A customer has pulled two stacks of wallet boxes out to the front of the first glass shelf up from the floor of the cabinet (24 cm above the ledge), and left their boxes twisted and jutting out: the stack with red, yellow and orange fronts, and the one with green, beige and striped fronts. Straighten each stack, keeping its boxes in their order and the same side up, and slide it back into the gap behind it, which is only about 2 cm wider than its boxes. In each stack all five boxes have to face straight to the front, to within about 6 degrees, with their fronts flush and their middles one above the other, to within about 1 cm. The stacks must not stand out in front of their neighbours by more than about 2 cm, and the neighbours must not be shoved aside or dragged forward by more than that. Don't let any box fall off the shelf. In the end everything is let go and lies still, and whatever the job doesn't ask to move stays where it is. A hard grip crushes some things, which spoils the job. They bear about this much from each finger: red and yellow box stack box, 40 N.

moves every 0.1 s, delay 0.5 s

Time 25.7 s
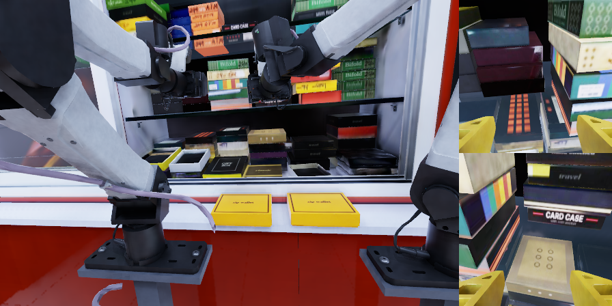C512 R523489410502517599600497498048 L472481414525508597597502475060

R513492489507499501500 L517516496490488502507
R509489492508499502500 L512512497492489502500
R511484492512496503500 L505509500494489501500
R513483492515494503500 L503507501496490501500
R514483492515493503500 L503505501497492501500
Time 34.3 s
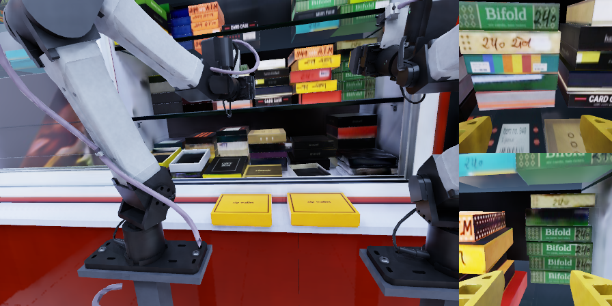C512 R584472395506472596600500493048 L503483424520496598598499480064

R501497500 L520489472510498500500
R500497500 L523491473510498500500
R500498500 L517497481507498502500
L512494486506497502500
L511490489506497501500
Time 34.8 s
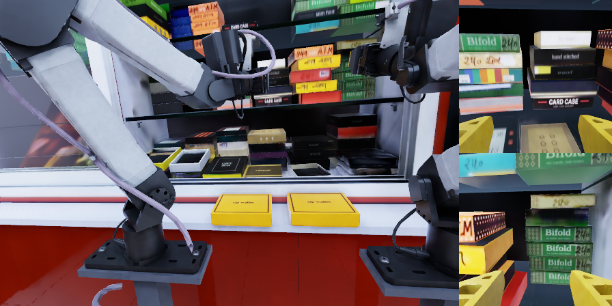C512 R584472395506472596600500493048 L512477409524482595597498475063

L515490490505499501500
L513493492504500502500
L508495499502500503500
L506498504501500503500
L508500506501501504500
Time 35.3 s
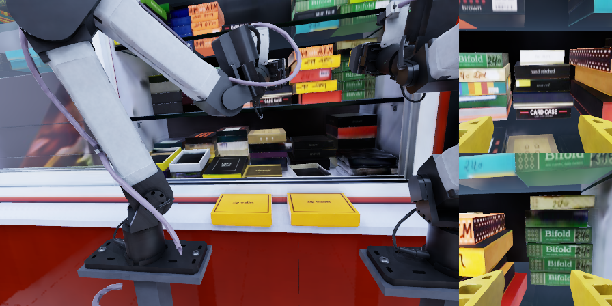C512 R584472395507472596600500493048 L520474402523473594597499476063

L509503507500502505500
L509504508500502505500
L511503507500503505500
L513505506500504505500
L513507503500505506500
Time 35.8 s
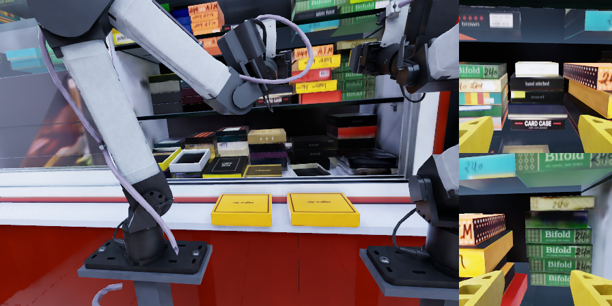C512 R584471395507471596600500493048 L523470401520469593597497478063

L512508501500505506500
L511507500499504506500
L510507500499504506500
L510507500499504506500
L510507499499504506500
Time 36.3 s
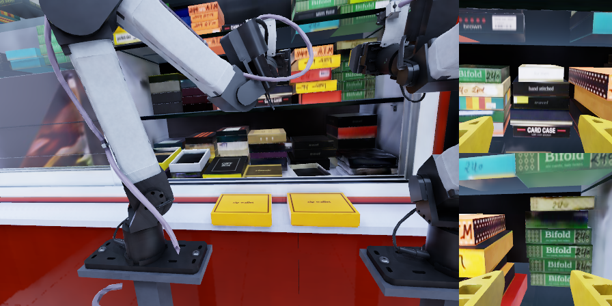C512 R584471395507471596600500493048 L523469404518468593598496480063

L510507499500504505500
L509507499500504505500
L509507499500504505500
L509506499500504505500
L509506499500504505500
